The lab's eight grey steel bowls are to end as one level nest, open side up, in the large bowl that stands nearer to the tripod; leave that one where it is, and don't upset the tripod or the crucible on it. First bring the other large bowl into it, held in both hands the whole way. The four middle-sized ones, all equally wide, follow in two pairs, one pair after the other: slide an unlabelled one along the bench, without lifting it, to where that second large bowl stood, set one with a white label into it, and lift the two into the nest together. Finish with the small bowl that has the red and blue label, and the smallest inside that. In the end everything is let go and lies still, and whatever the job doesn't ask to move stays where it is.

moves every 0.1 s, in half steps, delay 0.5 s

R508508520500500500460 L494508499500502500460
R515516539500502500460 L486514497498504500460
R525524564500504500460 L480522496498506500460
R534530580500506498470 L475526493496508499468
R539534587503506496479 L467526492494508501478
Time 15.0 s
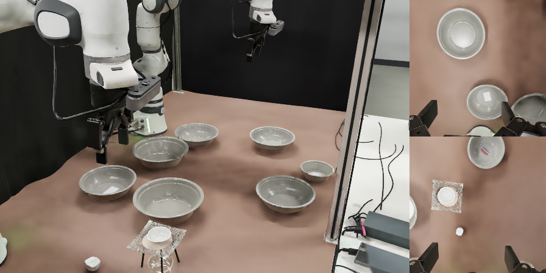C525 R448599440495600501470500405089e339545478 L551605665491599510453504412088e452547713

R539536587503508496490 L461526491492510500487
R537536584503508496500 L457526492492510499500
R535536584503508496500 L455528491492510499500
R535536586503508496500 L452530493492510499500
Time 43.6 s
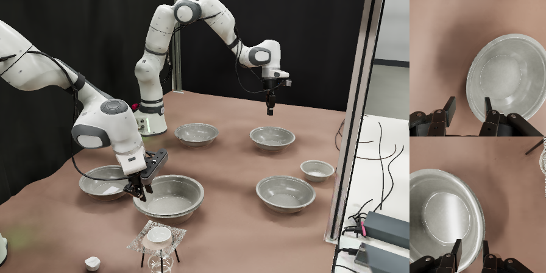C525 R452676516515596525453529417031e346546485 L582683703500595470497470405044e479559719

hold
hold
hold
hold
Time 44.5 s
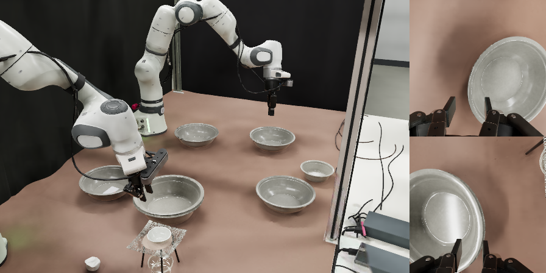C525 R452676516515596525453529417031e346546485 L583683704499595470497470405044e480560719

L495560485
L495578481
L500580478
L502576476
L504556478497496495500
L505540483497496495500
L507528485497496495500
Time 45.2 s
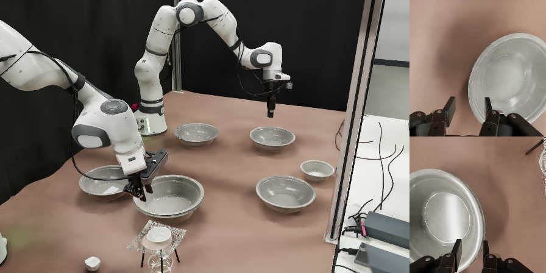C525 R452676516515596525453529417031e346546485 L582689703497596471497471404044e483561718

L509520485495496493500
L508514487495496493500
L508512487495496495500
L508508491495496495500
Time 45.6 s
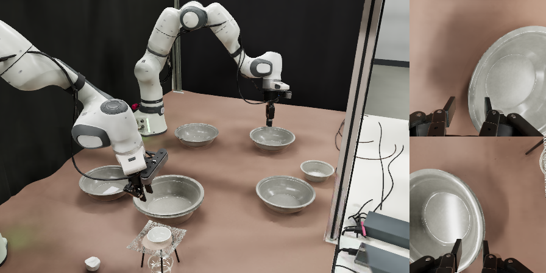C525 R452676516515596525453529417031e346546485 L581698701496596472497472404044e486564717

L508506491495496495500
L508506491495496495460
L508506491497498495460
L505506493497498495460
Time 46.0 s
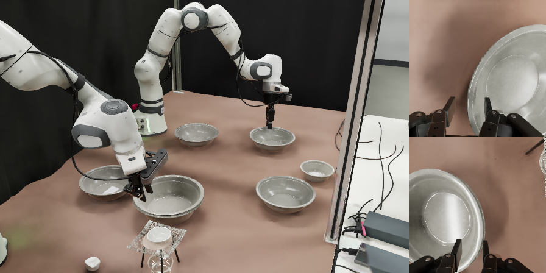C525 R452676516515596525453529417031e346546485 L581700700497596472497472404044e487565716

L503506496498498498468
L498504500498498498478
L498500502498500500487
L497500504500500500489
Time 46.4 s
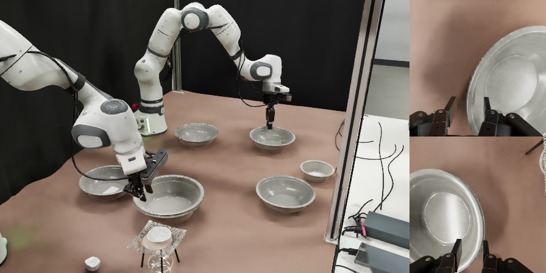C525 R452676516515596525453529417031e346546485 L582700700497596472497472404037e488566716

L497500504500500500489
L497500504502500500489
L497500504
L497500504
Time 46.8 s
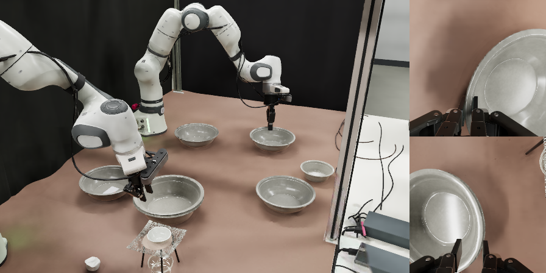C525 R452676516515596525453529417031e346546485 L582701699499596470497470405011e488566716

L497500504
L497500504
L482494486502506500490
L469486470502514500490
L449486448502524500490
L436488431502530500490
L432492426502532500490
L429494424502534500490
L429494425504534501490
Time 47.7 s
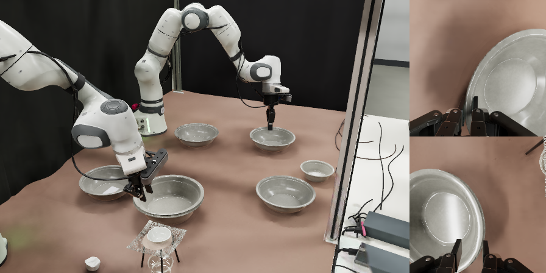C525 R452676516515596525453529417031e346546485 L582701699499595470497470405011e488566716

L432496430504534501490
L432496430504534501490
L432496430504534501490
L435496433502532498490
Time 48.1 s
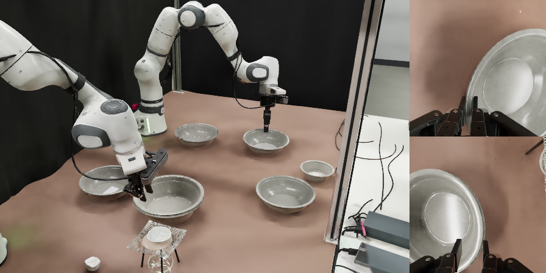C525 R452676516515596525453529417031e346546485 L575700689496595470485469406011e485563715

L431498432502534500490
L429498432502534498490
L433496436504534499490
L431496436504534499490
